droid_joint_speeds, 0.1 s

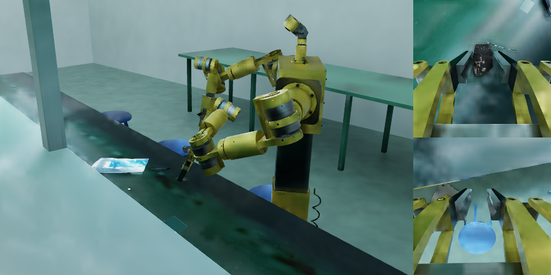R joints -28 66 47 -106 62 123 39, 370 -215 111, 12 8 -99, 58 -81 1, 27. L joints 22 96 -7 -88 -43 104 -98, 427 70 44, 42 -3 -91, -6 -100 0, 35. Camera 77 1766 859, 13 -93 -34, -99 -14 0

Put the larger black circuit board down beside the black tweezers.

[0.00, 0.00, 0.00, 0.00, 0.00, 0.00, 0.00, 0.69, -0.16, 0.18, 0.02, 0.54, -0.09, -0.28, 0.29, 0.69]
